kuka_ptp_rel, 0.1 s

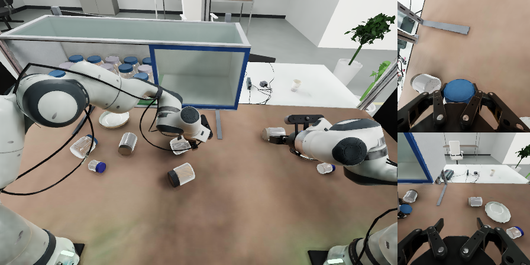R joints 20 -31 7 -164 -86 163 104, 405 -329 260, 75 -1 -66, 3 -100 4, 88. L joints -23 40 -23 -102 64 145 -24, 550 65 65, 44 1 -90, -82 -39 -41, 70. Camera -144 34 822, 71 -1 -71, 2 -100 3

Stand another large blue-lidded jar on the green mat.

L: PTP_REL {A1 0.31, A2 -3.11, A3 1.47, A4 -2.85, A5 5.87, A6 4.14, A7 -6.72}
L: GRIP(60.6)
